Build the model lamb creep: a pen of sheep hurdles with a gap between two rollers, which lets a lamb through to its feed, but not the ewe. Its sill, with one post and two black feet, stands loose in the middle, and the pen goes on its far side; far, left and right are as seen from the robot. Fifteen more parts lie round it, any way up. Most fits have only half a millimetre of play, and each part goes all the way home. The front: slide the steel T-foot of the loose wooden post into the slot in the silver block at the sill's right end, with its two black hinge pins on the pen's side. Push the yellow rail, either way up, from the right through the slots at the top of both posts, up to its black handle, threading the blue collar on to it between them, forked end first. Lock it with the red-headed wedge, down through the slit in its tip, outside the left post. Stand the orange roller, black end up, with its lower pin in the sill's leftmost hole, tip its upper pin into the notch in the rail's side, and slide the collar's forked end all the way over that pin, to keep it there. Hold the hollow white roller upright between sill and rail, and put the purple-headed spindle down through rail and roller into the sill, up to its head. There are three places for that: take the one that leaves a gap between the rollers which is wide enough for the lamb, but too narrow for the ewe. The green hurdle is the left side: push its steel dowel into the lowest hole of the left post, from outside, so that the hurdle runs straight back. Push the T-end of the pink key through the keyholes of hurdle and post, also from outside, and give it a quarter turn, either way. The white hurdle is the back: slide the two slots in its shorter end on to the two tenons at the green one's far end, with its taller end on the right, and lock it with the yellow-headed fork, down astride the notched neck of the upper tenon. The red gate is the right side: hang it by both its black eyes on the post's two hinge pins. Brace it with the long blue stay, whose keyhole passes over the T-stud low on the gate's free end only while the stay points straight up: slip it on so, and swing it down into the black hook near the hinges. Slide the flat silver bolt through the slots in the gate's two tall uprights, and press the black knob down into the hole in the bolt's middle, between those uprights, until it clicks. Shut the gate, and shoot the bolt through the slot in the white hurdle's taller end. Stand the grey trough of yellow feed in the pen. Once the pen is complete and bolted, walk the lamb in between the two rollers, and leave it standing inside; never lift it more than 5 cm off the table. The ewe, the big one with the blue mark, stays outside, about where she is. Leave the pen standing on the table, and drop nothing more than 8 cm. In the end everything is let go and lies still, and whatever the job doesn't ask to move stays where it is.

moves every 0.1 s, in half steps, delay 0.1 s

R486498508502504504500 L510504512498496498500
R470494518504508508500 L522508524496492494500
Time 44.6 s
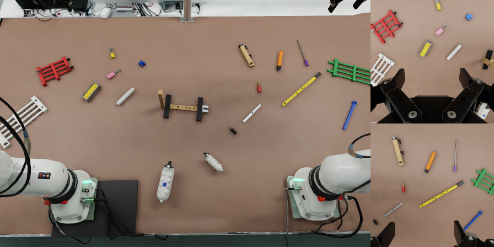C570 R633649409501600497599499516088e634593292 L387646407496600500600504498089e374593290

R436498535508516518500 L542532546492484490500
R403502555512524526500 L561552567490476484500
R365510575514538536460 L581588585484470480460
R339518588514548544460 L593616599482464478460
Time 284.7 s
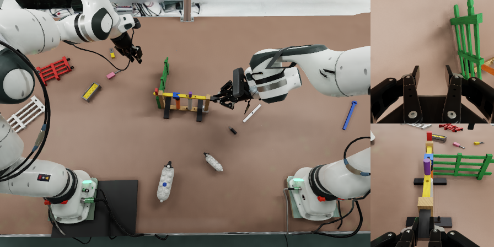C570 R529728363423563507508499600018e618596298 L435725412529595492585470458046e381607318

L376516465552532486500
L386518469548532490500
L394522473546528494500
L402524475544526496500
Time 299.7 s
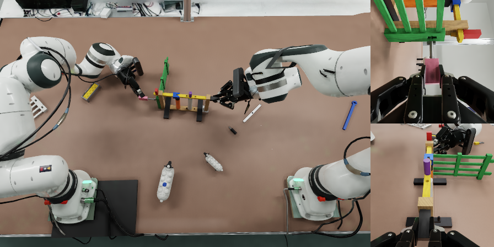C570 R529728363423564507508499600018e618596298 L445740371561501421500400499024e366658350

L508496508
L506496506
L504498504
hold
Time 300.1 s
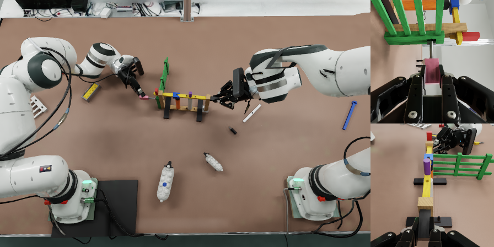C570 R529728363423564507508499600018e618596298 L446740372562500422498400499024e366658350

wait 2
L498496500
L498496500
L498496498
L498496498
L498496498
L498496498
hold
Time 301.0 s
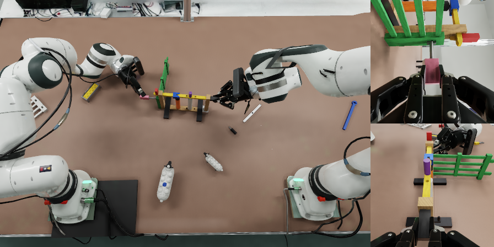C570 R529728363423564507508499600018e618596298 L447740372562499422498400499024e366659350

hold
hold
L500498498
hold
L502500498
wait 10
L500502498
L498502498
hold
L498502498
hold
hold
hold
hold
hold
hold
hold
hold
hold
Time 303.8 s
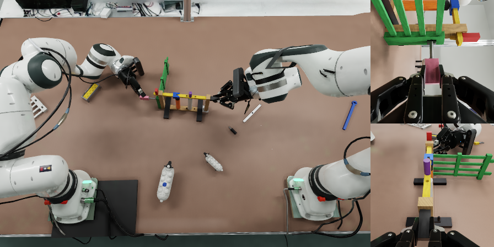C570 R529728363423564507508499600018e618596298 L447740371562499422498400500024e366659350

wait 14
L500500500
L502500500
L502500500500502498490
L504500498
L504500498
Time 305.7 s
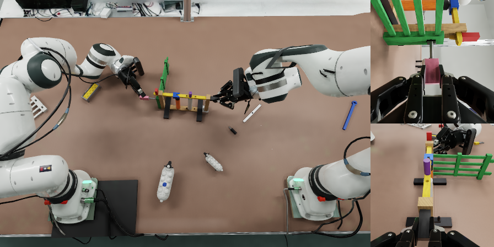C570 R529728363423564507508499600018e618596298 L447740371562499422498400500024e366658350

L506500500
L506502500
L506502500
L504504500
L504502500
L504502498
L504502498
L504500496
L504498498
L504498498
L506498500
L506498500
L506500500
L506500500
L508500500
L510500500
L514500500
L514500500
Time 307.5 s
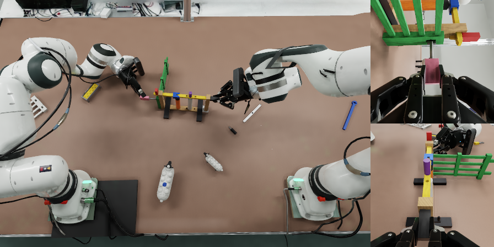C570 R529728363423564507508499600018e618596298 L447740371562499422498400499024e367658350

L514500500
L512500502
L512500502
L512500502
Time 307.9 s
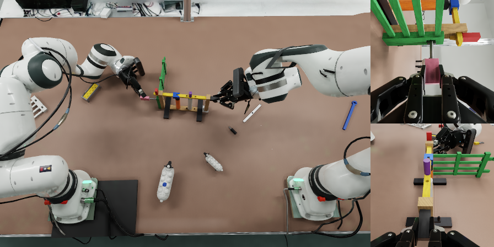C570 R529728363423564507508499600018e618596298 L447740371562499421498400499024e367658350

L512500502
L512500502
L512500502
L512500502
L510500502
L506498502
L498498504
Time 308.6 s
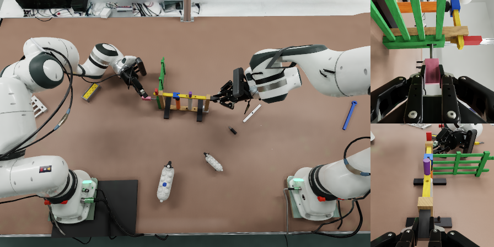C570 R529728363423564507508499600018e618596298 L450740371561500421498400498024e368659350

L492498504
L488498504
L488498504
L490498504
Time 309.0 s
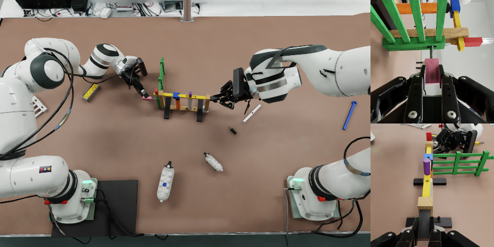C570 R529728363423564507508499600018e618596298 L450740371561499421497400499024e368659350

L492498504
L496498502
L498498502
hold
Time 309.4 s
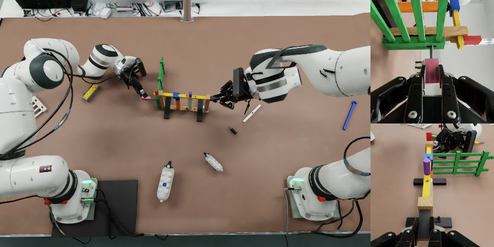C570 R529728363423564507508499600018e618596298 L449740371562498421497400500024e367660350

hold
hold
hold
hold
hold
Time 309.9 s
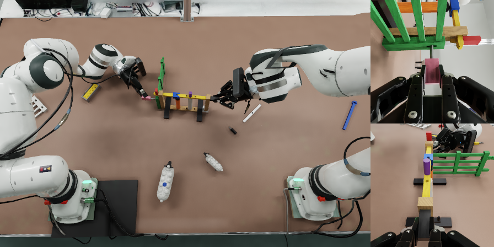C570 R529728363423564507508499600018e618596298 L449740371562498421497400500024e367660350

hold
L502498500
L506498498
L508500498
L510500498500500498490
L512500498
L514500498
L516500496
L518500496
L518500496
L518500496
L520500496
L520500496
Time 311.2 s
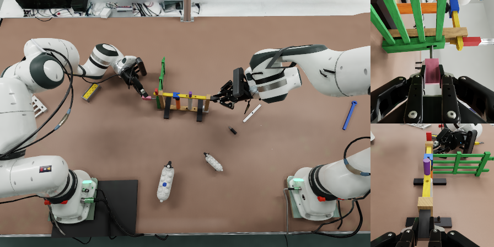C570 R529728363423564507508499600018e618596298 L450740371562499421497400500024e368660350

L522502496
L524502496
L526502496
L530502494
L534502494
L536502494
L538502494
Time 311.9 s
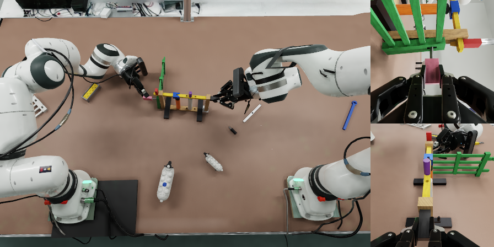C570 R529728363423564507508499600018e618596298 L451740371561499421497400499024e368660350

L540502494
L538502494
L534500496
L530500496
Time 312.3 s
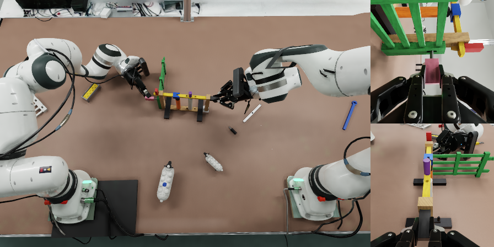C570 R529728363423564507508499600018e618596298 L454740370561499421497400499024e369660350

L526500498
L524500498
L524500498
L524500498
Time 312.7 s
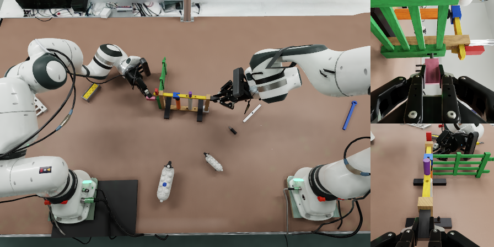C570 R529728363423564507508499600018e618596298 L455740370561499421497400499024e370660350

L524500498
L520500498
L512500498
hold
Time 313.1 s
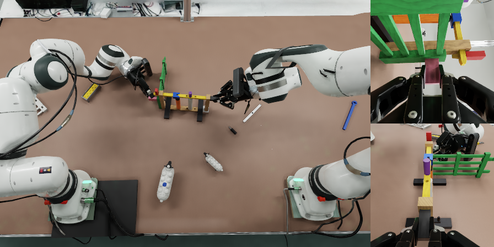C570 R529728363423564507508499600018e618596298 L457740370562498421497400500024e371661350

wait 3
L502500500
L504500498
L504500498
L506500498
L506500498500502498490
L508500498
L508500498
L508500498
L508500498
L508500498
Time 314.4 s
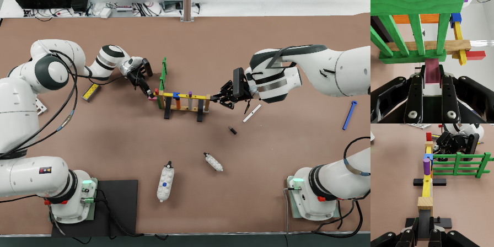C570 R529728363423564507508499600018e618596298 L458740370562497421496400500024e371661350

L508500498
L508500498
L508500498
L508500498
L508500498
L508500498
L508500498
L508500498
L508500498
L508500498
L508500498510502500490
L508500498520502498490
L506500498530502498490
L506500498538502498490
L504498496542502498490
L504498494546500500490
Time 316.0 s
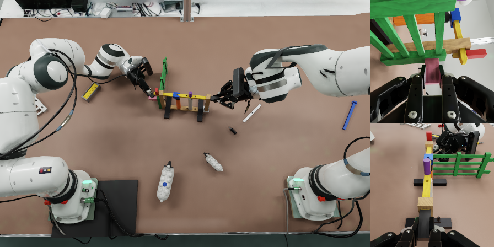C570 R529728363423564507508499600018e618596298 L458740371561502421493400493024e371659350

L504498492546500500490
L504498492546500500490
L502498490546500500490
L502498490544500500490
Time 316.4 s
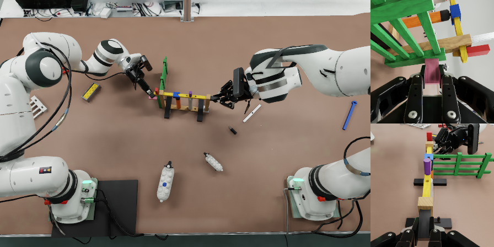C570 R529728363423564507508499600018e618596298 L458740371562515423492403476024e371650348

L502498490544500498490
L502498490544502498490
L502498490544502498490
L502500490544502498490
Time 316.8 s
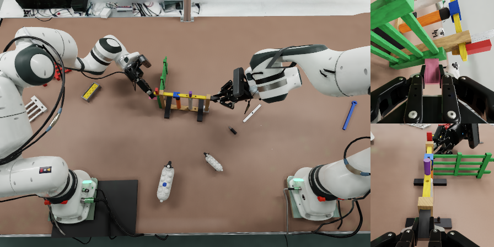C570 R529728363423564507508499600018e618596298 L458740371562527427492409460024e371641345

L502500490546502498490
L502500490546502498490
L502500492546502498490
L502498492544502498490
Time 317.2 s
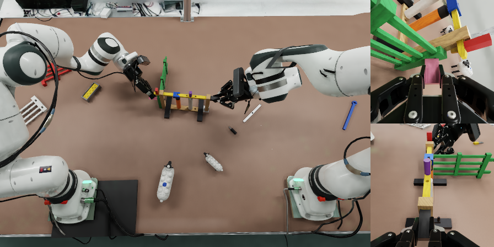C570 R529728363423564507508499600018e618596298 L458740371563538432490417445024e371633341

L502498490544502498490
L502498490544502498490
L502498490544500498490
L502500490542500496490
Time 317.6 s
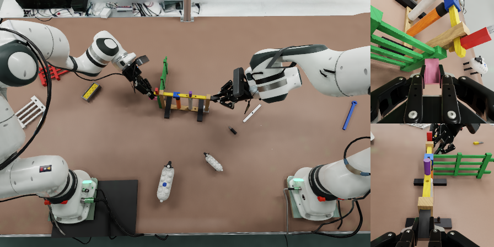C570 R529728363423564507508499600018e618596298 L458740371563549439489428431024e371625336

L502500490542500496490
L502498490542500496490
L502498492542500498490
L502498492544502498490
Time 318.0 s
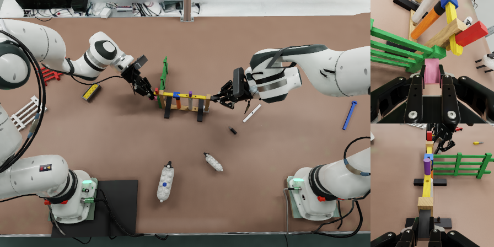C570 R529728363423564507508499600018e618596298 L458740371564557449489441420024e371618331

L502498492544502498490
L504498492544502498490
L504498492544502498490
L504498492542502498490
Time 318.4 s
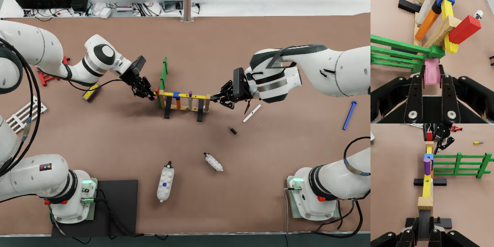C570 R529728363423564507508499600018e618596298 L458740371565564460488456411024e371612325

L504498492542502498490
L504498492542504498490
L504498492542504498490
L504498492540504500490
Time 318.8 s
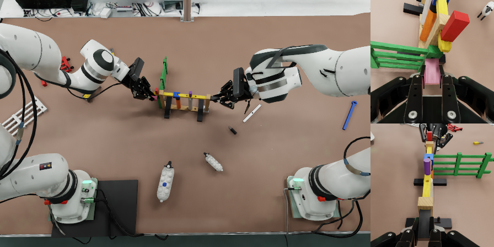C570 R529728363423564507508499600018e618596298 L458740371567569472488472405024e372607320

L504498492538504500490
L504498492536504500490
L504498492534504500490
L504496492532506500490
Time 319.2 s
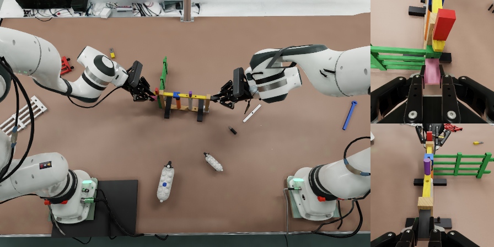C570 R529728363423564507508499600018e618596298 L458740371568572484489488401024e373604315

L504496492524506500490
L504496492516508502490
L504498492510508502490
L504498492508508502490
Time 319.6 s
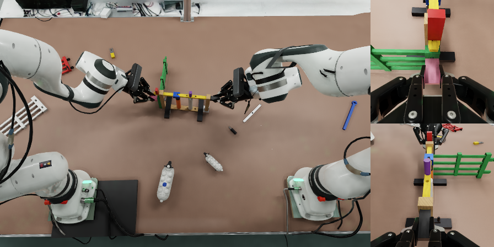C570 R529728363423564507508499600018e618596298 L458740371568573490490496401024e373603313

L504498492508508500490
L504498492508508500490
L504496492508508500490
L504496492508508502490
L504496492508508502490
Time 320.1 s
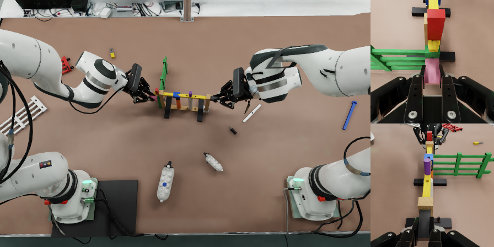C570 R529728363423564507508499600018e618596298 L458740371568573491490497401024e373603313

L504496492508508502490
L504496492508508500490
L504496492508508500490
L504496492508508500490
L504496492508508502490
L504496492508508502490
R500500498 L504496492508508500514
R502500498 L504496492508508500512
R504500498 L504496492508508500512
R506500498 L500498494508508502500
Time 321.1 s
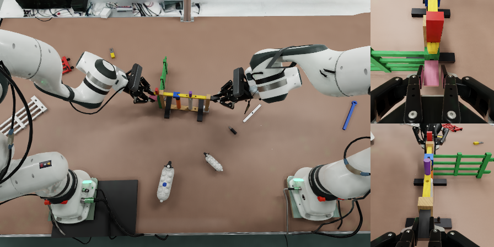C570 R529728363423564507508499600018e618596298 L459740370568572490489497401034e374603313

R506500498 L478496504508504504500
R508500498 L464490510506502504500
R508500498 L452480510
R508500498 L442470509
